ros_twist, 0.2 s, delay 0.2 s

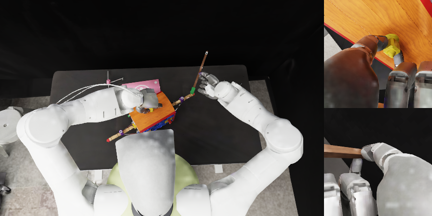R 587 -243 215, 73 68 -9, 9 3 100, 7, tips -36 -85 194, -34 -98 193, -20 -74 103, 1 -77 96, 20 -84 87. L 406 7 218, 9 2 -100, 50 -87 2, 17, tips -42 80 196, -41 106 197, -20 74 102, 0 76 96, 18 82 86. Camera 58 -20 1217, 33 -2 -94, -3 -100 1

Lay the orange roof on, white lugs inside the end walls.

right_twist: {linear: {x: 0.000, y: 0.000, z: 0.000}, angular: {x: 0.00, y: 0.00, z: 0.00}}
right_gripper: {position: 0.000}
right_thumb: {thumb_x: 0.000, thumb_y: 0.000, thumb_z: 0.000}
right_index: {index_x: 0.000, index_y: 0.000, index_z: 0.000}
right_middle: {middle_x: 0.000, middle_y: 0.000, middle_z: 0.000}
right_ring: {ring_x: 0.000, ring_y: 0.000, ring_z: 0.000}
right_little: {little_x: 0.000, little_y: 0.000, little_z: 0.000}
left_twist: {linear: {x: -0.006, y: 0.002, z: -0.003}, angular: {x: 0.01, y: 0.02, z: 0.00}}
left_gripper: {position: 0.000}
left_thumb: {thumb_x: 0.000, thumb_y: 0.000, thumb_z: 0.000}
left_index: {index_x: 0.000, index_y: 0.000, index_z: 0.000}
left_middle: {middle_x: 0.000, middle_y: 0.000, middle_z: 0.000}
left_ring: {ring_x: 0.000, ring_y: 0.000, ring_z: 0.000}
left_little: {little_x: 0.000, little_y: 0.000, little_z: 0.000}
